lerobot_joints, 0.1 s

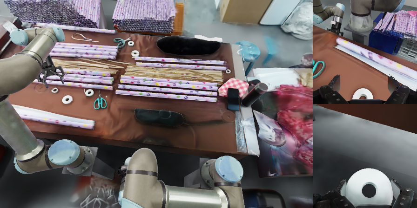R joints -179 -25 115 -190 -136 -113, 47 127 556, 71 12 -69, 29 -95 14, 79. L joints 106 -65 84 -64 -98 -7, 387 595 933, -64 -33 -69, -46 89 0, 84. Camera -137 -43 1781, 48 2 -88, 9 -100 2
{"right_j1.pos": -179.0, "right_j2.pos": -25.1, "right_j3.pos": 114.9, "right_j4.pos": -189.5, "right_j5.pos": -135.9, "right_j6.pos": -113.1, "right_grip.pos": 90, "left_j1.pos": 106.3, "left_j2.pos": -64.9, "left_j3.pos": 84.3, "left_j4.pos": -64.4, "left_j5.pos": -98.4, "left_j6.pos": -7.0, "left_grip.pos": 96}

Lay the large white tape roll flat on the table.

{"right_j1.pos": -177.9, "right_j2.pos": -36.1, "right_j3.pos": 119.2, "right_j4.pos": -184.2, "right_j5.pos": -135.4, "right_j6.pos": -112.7, "right_grip.pos": 65, "left_j1.pos": 106.3, "left_j2.pos": -64.9, "left_j3.pos": 84.3, "left_j4.pos": -64.4, "left_j5.pos": -98.4, "left_j6.pos": -7.0, "left_grip.pos": 96}
